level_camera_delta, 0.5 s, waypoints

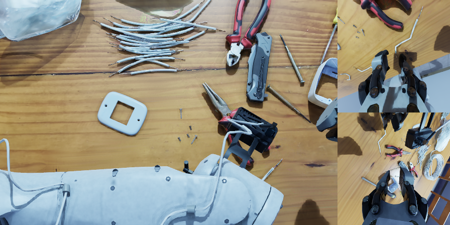R 239 742 119, -63 78 -2, -57 -44 70, 25. L 92 841 30, 8 99 10, 86 -2 -51, 26. Camera 902, 0 98 19, 100 0 0

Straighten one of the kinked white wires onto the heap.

R508496501500500500501 L506504498496500505499
